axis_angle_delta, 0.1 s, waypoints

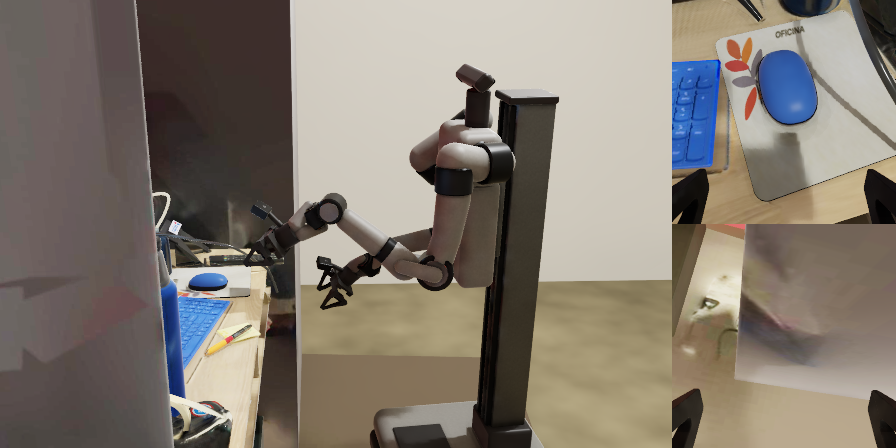R 388 -283 -179, 71 -16 -69, 0 -97 23, 89. L 598 44 102, 76 -30 -57, -37 -93 0, 83. Base. Camera 636 1795 821, -13 -93 -34, -99 14 0

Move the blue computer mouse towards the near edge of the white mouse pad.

right position: -0.1 0.0 -0.1; rotation: 0.41 -0.89 0.17 0.3
left position: 1.5 -0.5 -1.8; rotation: 0.33 -0.52 0.79 0.8; gripper: 8.3
base: 0.0 0.0 0.0
